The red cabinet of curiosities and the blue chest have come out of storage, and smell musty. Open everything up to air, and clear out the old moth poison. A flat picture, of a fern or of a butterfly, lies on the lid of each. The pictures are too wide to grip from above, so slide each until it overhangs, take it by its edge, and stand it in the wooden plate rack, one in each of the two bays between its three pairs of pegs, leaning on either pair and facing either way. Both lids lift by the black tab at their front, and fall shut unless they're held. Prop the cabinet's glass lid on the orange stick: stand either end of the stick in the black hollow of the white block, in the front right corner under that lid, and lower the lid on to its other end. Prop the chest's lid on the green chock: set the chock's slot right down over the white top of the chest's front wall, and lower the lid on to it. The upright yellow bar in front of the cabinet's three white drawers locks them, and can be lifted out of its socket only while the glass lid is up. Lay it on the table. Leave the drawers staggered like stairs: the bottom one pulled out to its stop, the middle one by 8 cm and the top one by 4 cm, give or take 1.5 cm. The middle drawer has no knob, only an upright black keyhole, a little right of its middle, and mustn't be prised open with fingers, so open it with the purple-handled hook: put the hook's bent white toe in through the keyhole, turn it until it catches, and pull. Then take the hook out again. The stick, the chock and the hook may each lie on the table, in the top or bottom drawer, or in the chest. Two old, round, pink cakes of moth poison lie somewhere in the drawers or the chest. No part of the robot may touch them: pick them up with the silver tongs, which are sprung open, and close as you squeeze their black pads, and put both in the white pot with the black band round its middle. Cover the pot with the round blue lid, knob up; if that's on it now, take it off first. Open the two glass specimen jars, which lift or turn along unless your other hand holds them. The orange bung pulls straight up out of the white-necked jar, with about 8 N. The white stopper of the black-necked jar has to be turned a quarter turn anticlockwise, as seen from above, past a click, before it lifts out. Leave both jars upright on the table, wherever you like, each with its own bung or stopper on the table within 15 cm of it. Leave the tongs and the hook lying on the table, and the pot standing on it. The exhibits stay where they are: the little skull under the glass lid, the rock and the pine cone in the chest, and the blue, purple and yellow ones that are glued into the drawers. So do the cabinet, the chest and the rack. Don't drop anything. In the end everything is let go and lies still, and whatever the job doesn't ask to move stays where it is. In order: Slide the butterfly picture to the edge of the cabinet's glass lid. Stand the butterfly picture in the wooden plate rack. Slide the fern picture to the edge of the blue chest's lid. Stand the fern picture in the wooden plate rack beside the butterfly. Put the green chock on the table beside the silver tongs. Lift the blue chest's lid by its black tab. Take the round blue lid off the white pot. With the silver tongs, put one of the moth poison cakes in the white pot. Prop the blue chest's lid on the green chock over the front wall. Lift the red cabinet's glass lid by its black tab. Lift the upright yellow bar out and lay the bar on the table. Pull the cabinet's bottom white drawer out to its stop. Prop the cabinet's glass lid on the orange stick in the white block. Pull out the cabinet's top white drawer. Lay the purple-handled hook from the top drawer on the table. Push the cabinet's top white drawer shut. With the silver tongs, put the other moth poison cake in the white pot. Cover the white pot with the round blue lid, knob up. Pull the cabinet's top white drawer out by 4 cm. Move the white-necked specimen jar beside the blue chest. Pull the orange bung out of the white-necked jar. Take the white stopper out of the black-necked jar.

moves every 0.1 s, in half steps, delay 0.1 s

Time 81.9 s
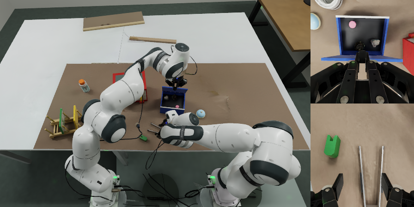C559 R505771356448584517537504593067e602649287 L534730410500600504401500512013e449665323

R518510527508506497500
R518512525508504497500
R514512518506504497500
R509510511
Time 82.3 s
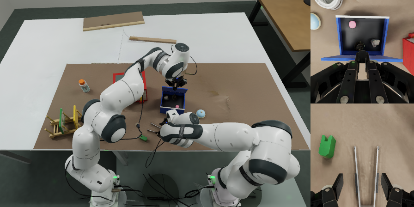C559 R507772359449584520539501592067e601649288 L534730410500600504401500512013e449665323

R503506506
hold
hold
hold
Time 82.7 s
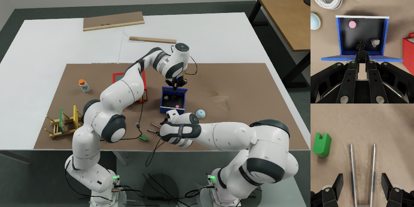C559 R508773359450584521539500592067e600649289 L534730410500600504401500512013e449665323

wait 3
R493514507501498499500
R485530513
R481542518504498498500
R480552519
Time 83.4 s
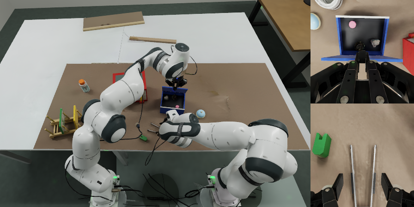C559 R507775360449583521539500592067e598650290 L534730410500600504401500512013e449665323

R484552512500500497500
R486548504499502499500
R490532502
R493518502
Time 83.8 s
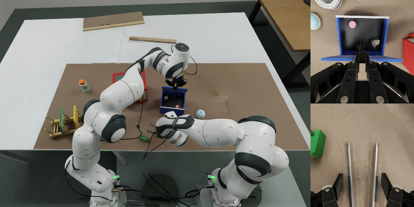C559 R505782360450584521539501592067e592652294 L534730410500600504401500512013e449665323

R494506503
R496500504
R497498503
hold
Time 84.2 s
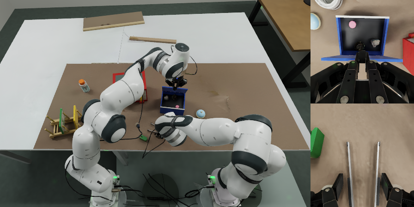C559 R505783361450584521539500592067e590652295 L534730410500600504401500512013e449665323

hold
hold
R499500499500500500476
R499502499500500500476
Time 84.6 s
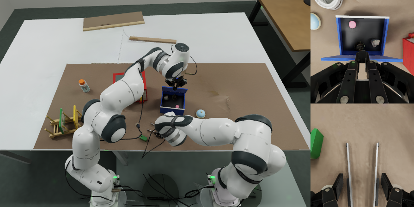C559 R505783361450584522539500592066e590652295 L534730410500600504401500512013e449665323

R499500499500500500478
R500502497500500500494
hold
hold
